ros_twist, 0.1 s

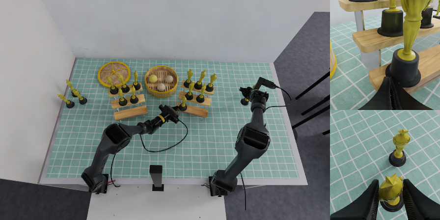R 476 -517 165, 61 -33 -72, -48 -88 0, 28. L 413 -98 70, 69 -68 -27, -70 -71 0, 0. Camera -89 -18 1022, 46 -1 -89, 2 -100 2

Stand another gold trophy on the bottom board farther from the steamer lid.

right_twist: {linear: {x: -0.018, y: 0.077, z: 0.020}, angular: {x: -0.02, y: 0.01, z: 0.11}}
right_gripper: {position: 0.021}
left_twist: {linear: {x: 0.000, y: 0.000, z: 0.000}, angular: {x: 0.00, y: -0.01, z: -0.04}}
left_gripper: {position: 0.000}
